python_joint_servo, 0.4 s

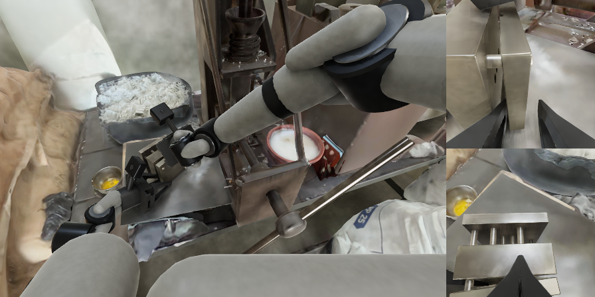R joints -85 -14 -114 -68 117 -9 18, 498 216 198, 55 54 -63, 71 -70 2, 0. L joints 40 44 26 -129 27 9 -46, 436 231 119, 67 -66 -34, -70 -72 2, 30. Torso joints 642. Base. Camera 63 60 640, 70 0 -72, 0 -100 -1
right.servo_j([-1.481, -0.239, -1.996, -1.193, 2.042, -0.160, 0.314])
right.gripper.move(0.000)
left.servo_j([0.706, 0.769, 0.450, -2.254, 0.473, 0.154, -0.811])
left.gripper.move(0.030)
torso.move(0.642)
base.move(0.000, 0.000, 0.000)

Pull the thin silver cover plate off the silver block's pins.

right.servo_j([-1.467, -0.238, -2.011, -1.209, 2.047, -0.145, 0.311])
left.servo_j([0.696, 0.769, 0.450, -2.248, 0.469, 0.159, -0.793])
left.gripper.move(0.003)
